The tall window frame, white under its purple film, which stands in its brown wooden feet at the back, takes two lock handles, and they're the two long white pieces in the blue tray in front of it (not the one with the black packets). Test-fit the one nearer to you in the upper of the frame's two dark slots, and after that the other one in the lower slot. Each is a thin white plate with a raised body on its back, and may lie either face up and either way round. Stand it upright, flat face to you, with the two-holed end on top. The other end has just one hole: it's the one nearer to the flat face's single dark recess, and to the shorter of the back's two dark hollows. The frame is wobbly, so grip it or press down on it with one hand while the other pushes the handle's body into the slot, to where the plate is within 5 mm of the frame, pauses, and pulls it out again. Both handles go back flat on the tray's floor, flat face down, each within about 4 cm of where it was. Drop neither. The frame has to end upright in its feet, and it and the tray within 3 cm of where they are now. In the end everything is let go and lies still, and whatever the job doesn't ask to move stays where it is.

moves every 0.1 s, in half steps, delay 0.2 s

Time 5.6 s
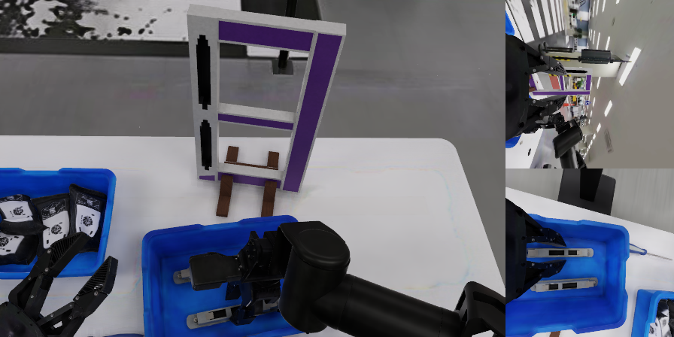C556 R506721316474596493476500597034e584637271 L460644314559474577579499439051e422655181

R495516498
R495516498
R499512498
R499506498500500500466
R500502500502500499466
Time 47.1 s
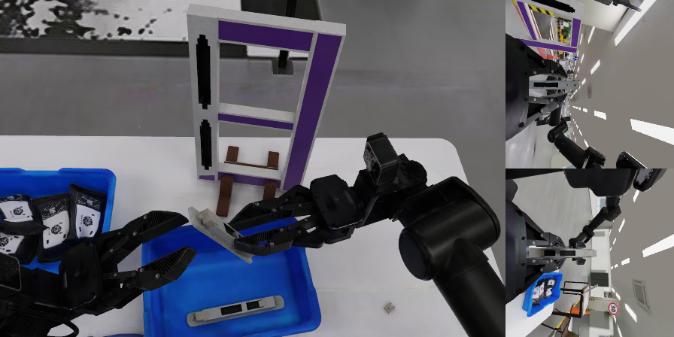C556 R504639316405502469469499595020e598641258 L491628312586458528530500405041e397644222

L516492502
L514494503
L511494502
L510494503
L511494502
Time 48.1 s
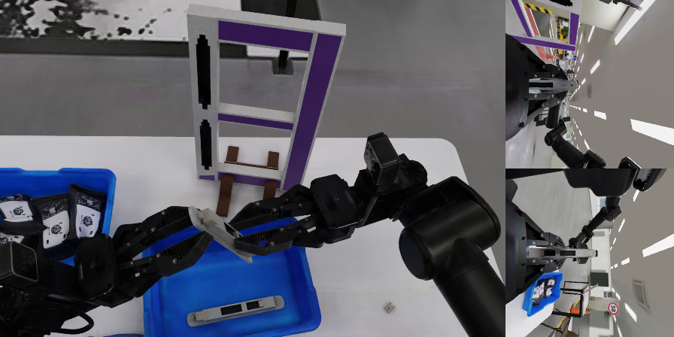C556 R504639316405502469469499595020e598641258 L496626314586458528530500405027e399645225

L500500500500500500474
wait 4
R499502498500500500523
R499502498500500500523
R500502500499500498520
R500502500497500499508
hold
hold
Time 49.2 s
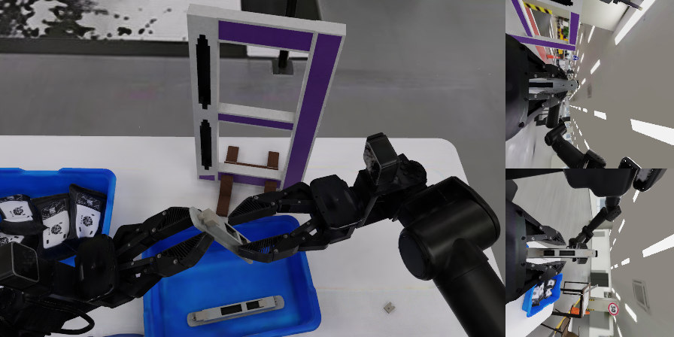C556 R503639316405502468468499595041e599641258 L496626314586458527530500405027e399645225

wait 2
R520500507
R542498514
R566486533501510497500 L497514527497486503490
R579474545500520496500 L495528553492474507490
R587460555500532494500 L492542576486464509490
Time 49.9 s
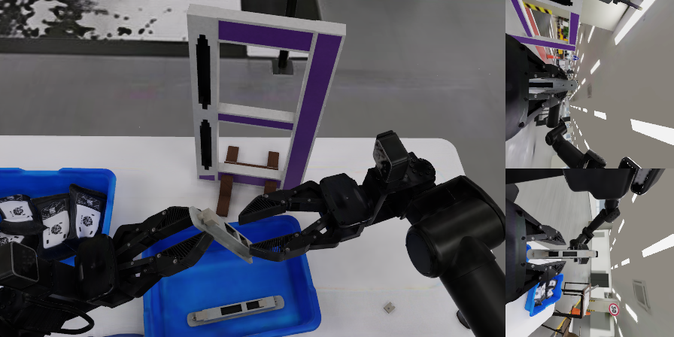C556 R509639318405503469469500595041e601640257 L495626315586458530532500405027e399645225

R586454557500538494500 L491550593485454512490
R588446556501542491500 L492554597485452512490
R586444557498546490500 L492554597485454510490
R586442557498546490460 L492550597485454510490
R586442557500544489460 L494548596485452512490e557534519
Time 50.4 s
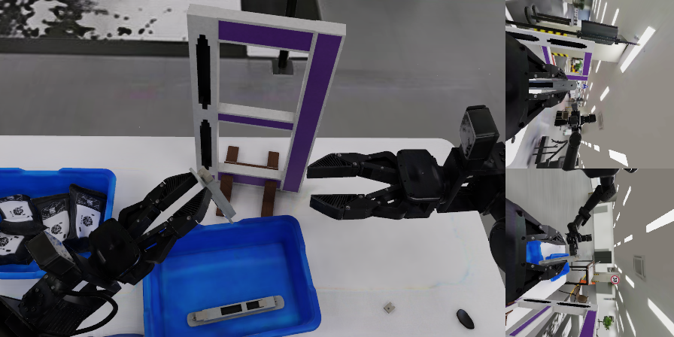C556 R533627334401509506506503600041e616630249 L492640341568474569570494429027e405649226

R586442557500544489469 L494548596485452512490e570536527
R587440559500546489489 L491546600485452510490
R584442558498546490500 L492548597485456512490
R580442557498544490500 L497550593487458511490
R547450557498538490500 L498564580490466508490
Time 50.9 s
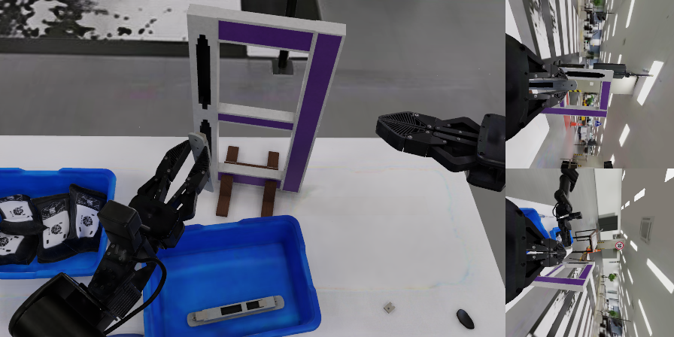C556 R555612351413519546547502588000e626619243 L488654367532493594594496467027e421656234

R518452557498534490500 L505576569491474505490
R468462557497524493500 L502584551493484505490
R432470556495518493500 L507578534496494501490
R406478555493514494500 L502560521
R395474557495512493500 L504538511
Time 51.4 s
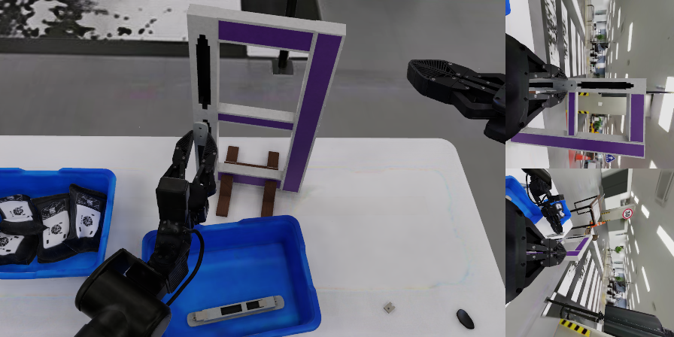C556 R557605367433529569572501570000e622615252 L487673383512500599599499488027e438657245

R392478558493512494500 L506512504e498488518
R394480560493512494500 L506502500e487488516
R396486559493510494500 L504496500
R401492561493510494500
R416502555494508496500
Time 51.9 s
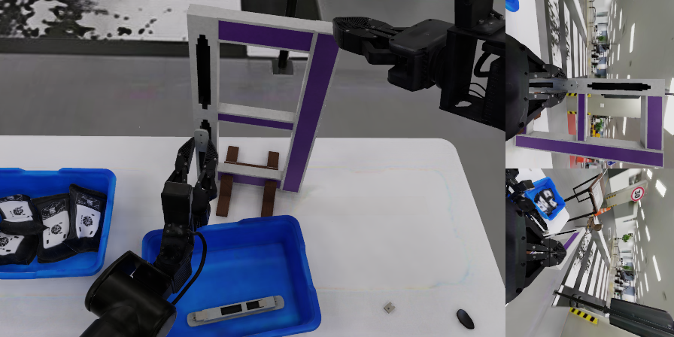C556 R531601382445537574580500560000e601613275 L488677385512501599599499488027e441655249

R429510549495508498500
R458516535 Le489492511
R476518522 Le486490514
R496512512
R494506502
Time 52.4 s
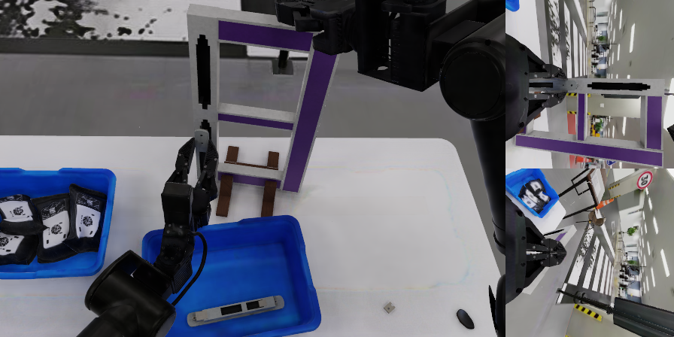C556 R517604393450541576584500555000e585609285 L488677385512501599599499488027e440655250

hold
hold
hold
hold
hold
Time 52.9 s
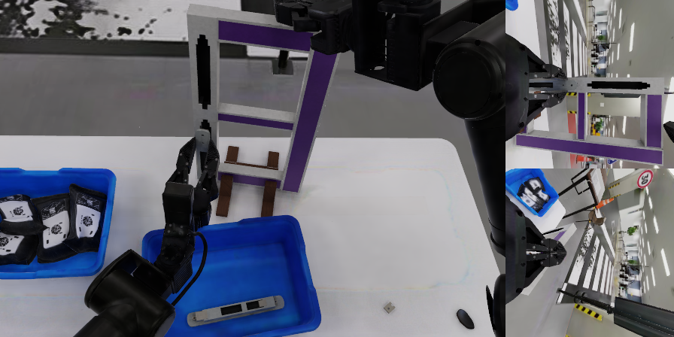C556 R517604394450541576583500555000e584609285 L488677384512501599599499488027e440654250

hold
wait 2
R500504500 L498502507496500501490
R500508500 L499504515493500503490
R500514500 L501498515
R500514500 L504494509
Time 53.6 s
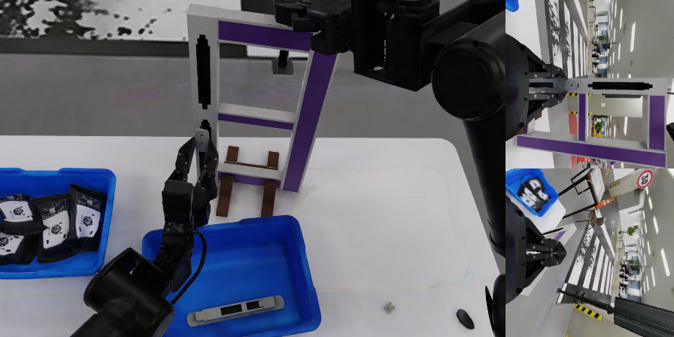C556 R516605394450541576583500555000e584610285 L488678386511504599599500489027e439653251

R503512501 L502500506
R503512501 L504500505e497490514
R503516501 L505498507e495488515
R504518499 L504496505
R504518499
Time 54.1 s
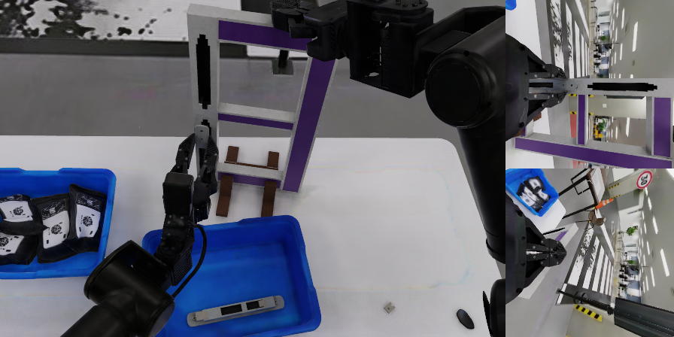C556 R516607394449540576583500555000e584611284 L488678388512504599599499488027e439652253

R504516499
R504516499
R504516499
R504516499
R504516499
R504516499
R504516499
R504516499
R504516499
R504516499
R504516499
R504516499
R504516499 L501502504
R504516499 L502502506
R504516499 L505498507
R504516499 L505494509
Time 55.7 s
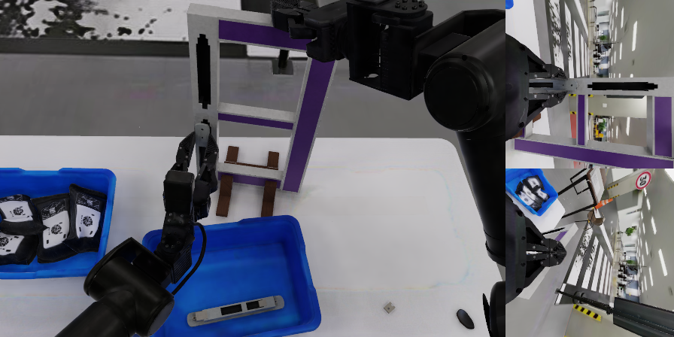C556 R516607394449539577583500555000e584612284 L488678388511504599599500489027e439651255

R504516499 L505496509
R504516499 L504496509e499490513
R504516499 L503496507e499488515
R504516499 L503496507
R504516499 L500500511506502500490
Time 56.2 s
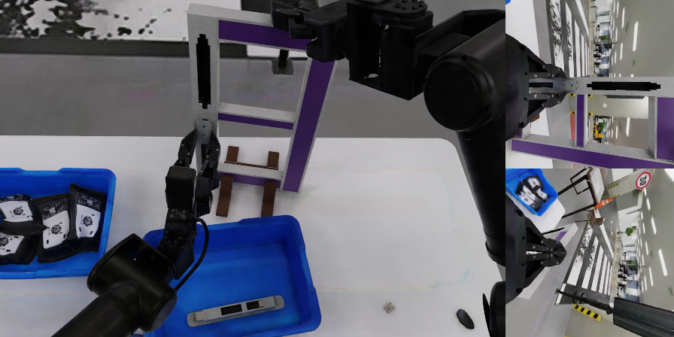C556 R516607394449539577583500555000e584612284 L489677390512504599599499488027e442650257

R504516499 L502500512512500498490
R504516499 L501504508508498499490
R504516499 L501504504
R504516499
R504516499
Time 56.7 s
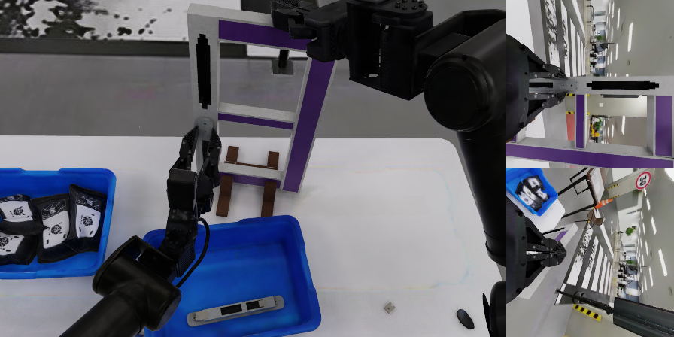C556 R516607394449539577583500555000e584612284 L489678392512499599599500488027e446648259

R504516499
R504516499
R504516499
R504516499
R504516499
R504516499
R504516499
R504516499
R504516499
R504516499
R504516499
R504516499
R504516499
R504516499
R504516499
R504516499
R504516499
R504516499
R504516499
R504516499
R504516499 L500500494
R504516499 L500500489
R504516499 L497506480
R504516499 L496506474
R504516499 L497492469
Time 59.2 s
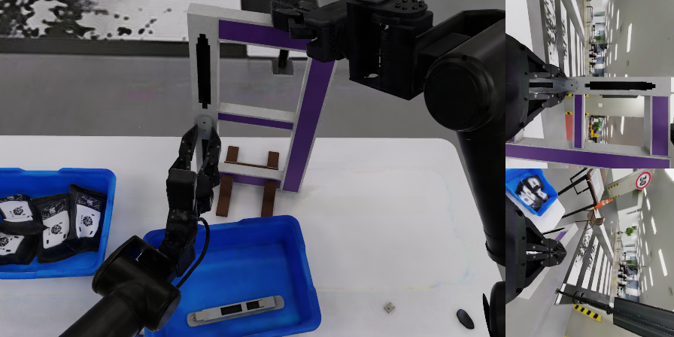C556 R516607394449539577583500555000e584612284 L489677391511498599599499489027e443649258

R504516499 L496480467
R505498496 L498462462498504501490e429496482
R505482496 L499450458e423490482
R530472484502496499500 L503432447504514499490
R552464469506492504500 L509426439507522495490
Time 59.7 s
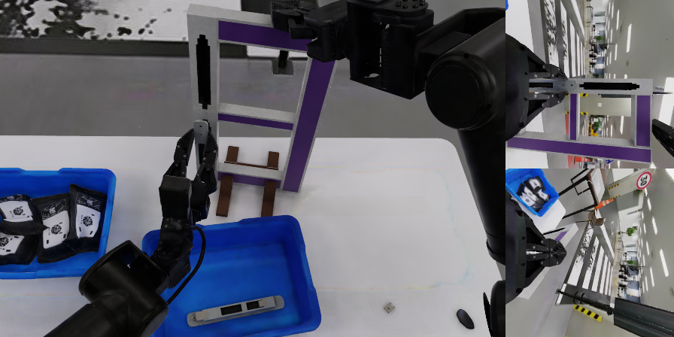C556 R516607393450542576583500555000e587612282 L487668383512498599599499488027e429649253

R580468457508492505540 L504446421506530493490
R584480446509490507540 L510452408510538492490
R591488442511488506540 L507462401511542489490
R594490438511488506524 L508466398511546489490e440490439
R598492437509488507512 L506468399511546489490e451490444
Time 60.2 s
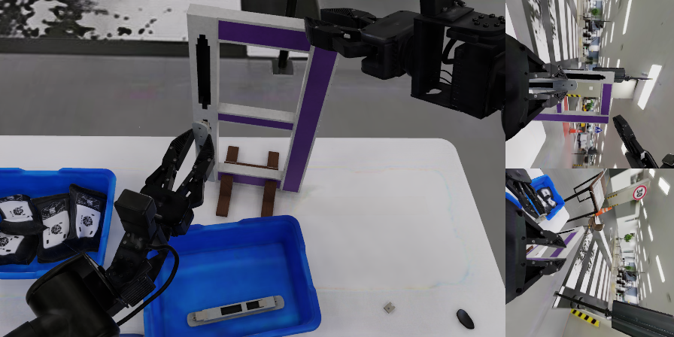C556 R534604381440536572577501564038e603614272 L490648363541485590591495458027e410645244

R598492437509488507505 L501466401513544489490
R594496438511488506500 L503464400513544489490
R590498438511488506500 L505464402511544489490
R562510438507482508500 L507464401511544489490
R535518440507478508500 L507464401511544489490
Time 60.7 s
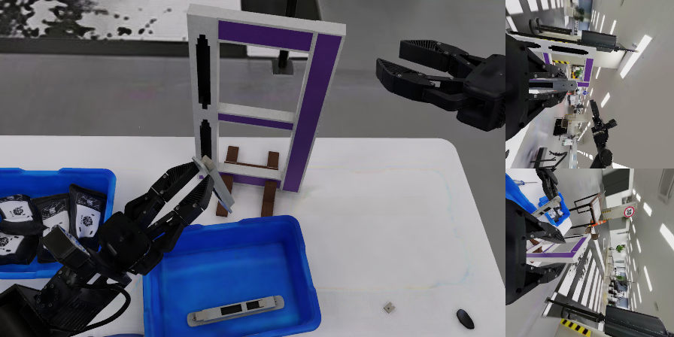C556 R558604365429526566568500573050e622616252 L493636336573468561563495423027e399641234

R493534443505470507500 L507470412509540490490e491498482
R463542443503464507500 L505472423509534490490e496502484
R438548444504460509500 L502482450506522493490
R425552443504458509500 L501490470503514497490
R418552443502456512500 L499500487499506498490
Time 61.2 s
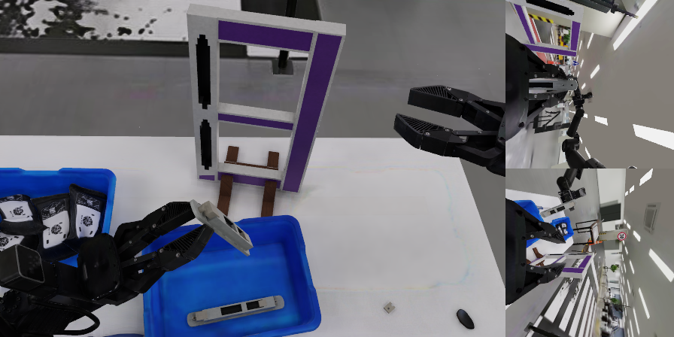C556 R554614349411519542543501590050e626620242 L496626315585456530533500406027e395639231

R419550445502456512500 L499504498
R417550446504458509500 L500506500
R417548446504458511500 L500506500
R418548443504456511500 L500506500
R419550445504456509500 L500506500
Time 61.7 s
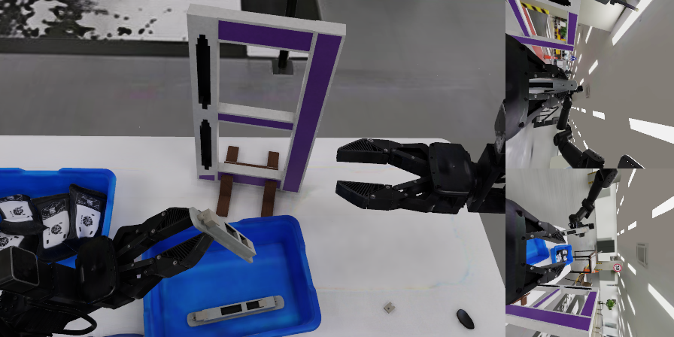C556 R533630333401510503504503600050e616631248 L496625313585455527531501405027e395639231

R426540453504460509500 L500506500
R436534460504466509500 L500504500
R457522476503478507500
R473510485504486505500
R490498495505494502500
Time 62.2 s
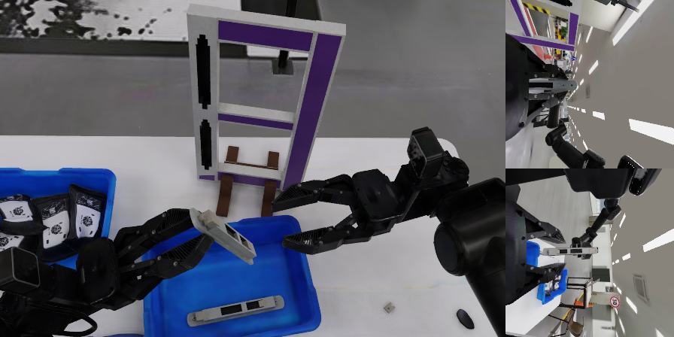C556 R516642320404503471471501596050e602639256 L496626313585456528531500405027e395639231

R494492502
R500492504
R499492503
R499492503
R499490503
R499492503
R500496500
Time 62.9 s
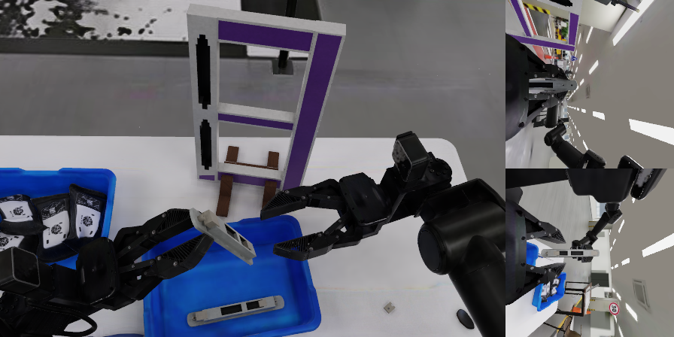C556 R515642320405503468468500595050e599640258 L496626313585456528531500405027e395639231

R500496500
hold
hold
hold
R485504495498500501483
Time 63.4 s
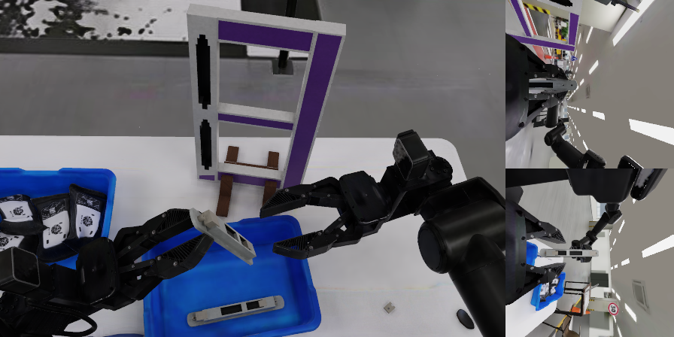C556 R515642320405502468468499595050e599640258 L496626313585456528531500405027e395639231

R472506489497500499483
R468508484497500499488
R476506488
R481504490
R482502492
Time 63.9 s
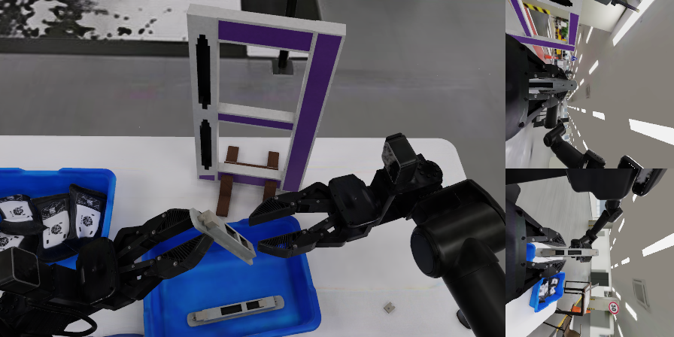C556 R510642318405502469469500595034e599641257 L496626313585456528531500405027e395639231

R482504492
R484504491
R489502494
R489502494
R487504494
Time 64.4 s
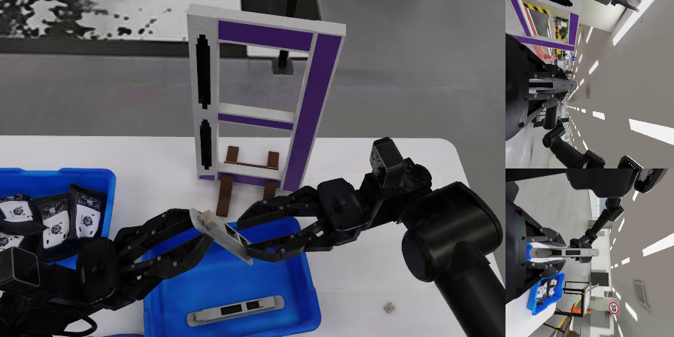C556 R506642317405502469469500595034e598642257 L496626313585456528531500405027e395639231

R490504495500498500466
R495502498500498500466
R499502498500500500477e505494502
R499502498500500500481
R499502498500500500481
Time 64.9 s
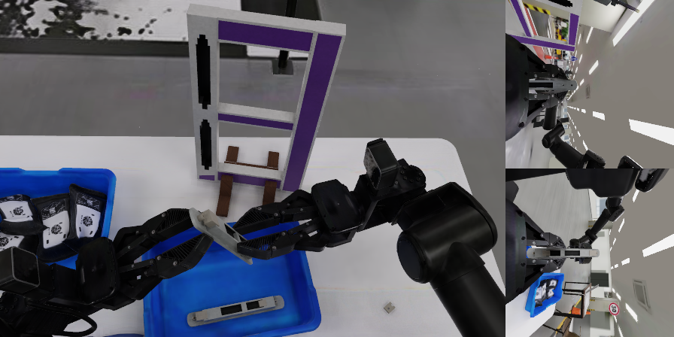C556 R505643316405502469469500595020e597642257 L495626313585456528531500405027e395639230

R499500498500500500481
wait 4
L500500500500500500524
L500500500500500500524
L500500500500500500521
L500500500500500500508
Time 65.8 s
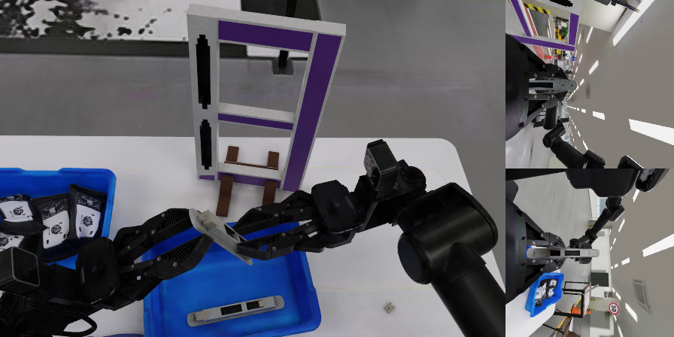C556 R504643316405502468468500595020e598642257 L495626313585456528531500405042e395639230

hold
hold
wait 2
L480510493
L458520486
R500526511503500486490 L430538490
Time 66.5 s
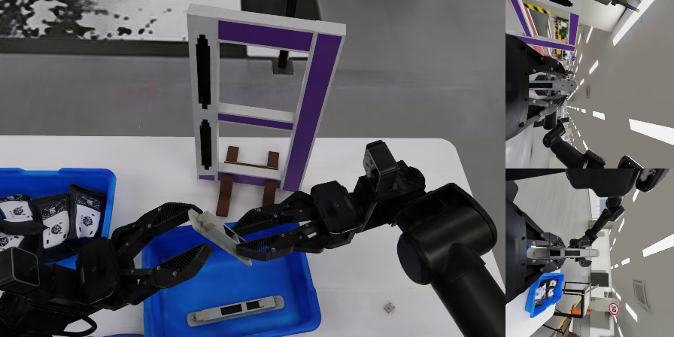C556 R504643316405502468468500595020e598641258 L495626312585455527530500405049e394639229

R498552522506502472490 L414546494
R495576532512502459490 L405552504
R495594538515502449490 L401552510
R496598540515502445490 L409548513
R493596539516502447490 L418544516
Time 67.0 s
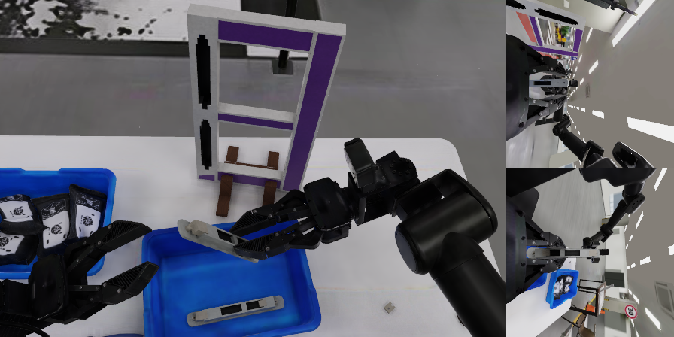C556 R504659322409531472471501596020e597638262 L473637311585455527530500405049e392637225

R491594538516502447490 L443528513e509514495
R493596537516502447490 L465516509e508512493
R493596537516502447490 L484508504
R492598535514502447490 L494504502
R492596529513502455490 L500500500
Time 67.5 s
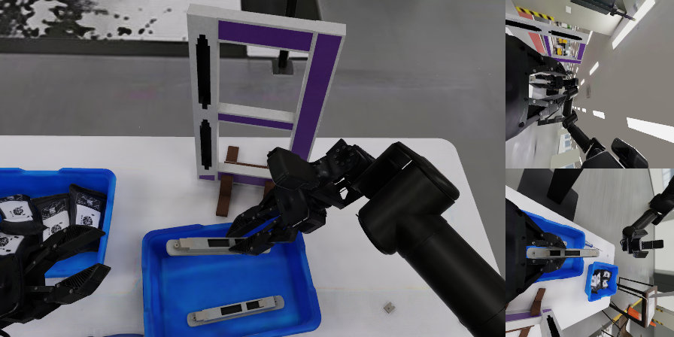C556 R504685334436575483475500597020e590632271 L461644313585456528531500405049e393639224

R495596526511502462490
R499598515505500474490
R499596509502500484490
R504590505500502489490
R500580496
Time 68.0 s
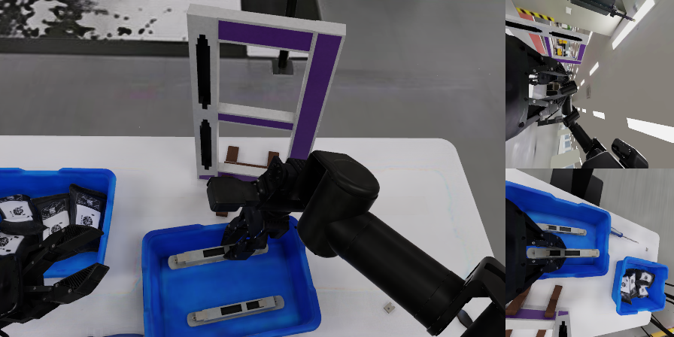C556 R503709340460591491476499597020e576632277 L461644313585456528531500405049e393639224

R501562497
R503550497
R501530497
R501520497
R498510501502498499514
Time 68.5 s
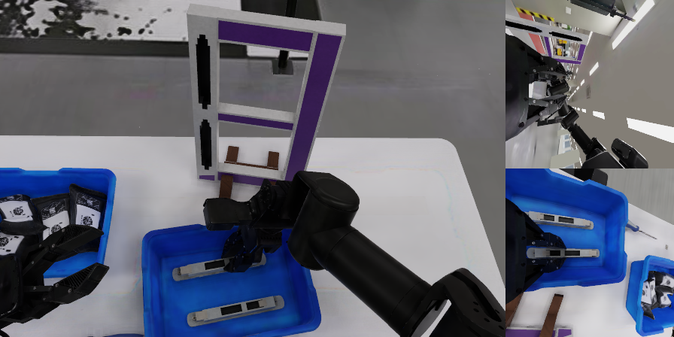C556 R503723340461592490477500597020e569635276 L461644313585456528531500405049e393639224

R499504498502498499514
R499502498500500500512
R502504499500500500505
hold
hold
